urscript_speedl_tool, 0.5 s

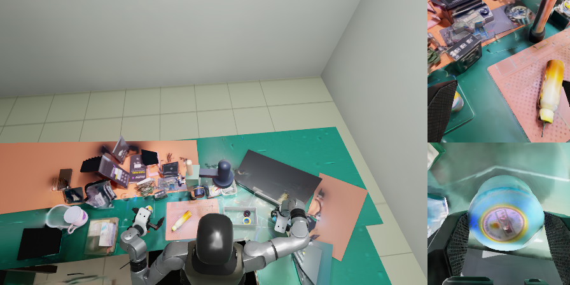R 348 1165 288, 0 100 -1, -95 0 32, 52. L -240 1033 271, 38 58 72, 90 -4 -44, 82. Camera 1199, 2 85 53, 100 -2 0

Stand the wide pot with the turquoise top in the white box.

speedl(in_tool([0.004, 0.002, -0.073, 0.02, 0.00, -0.02]), a=5) # right
rq_move(128) # right
speedl(in_tool([0.000, 0.000, 0.000, 0.00, 0.00, 0.00]), a=5) # left
rq_move(0) # left
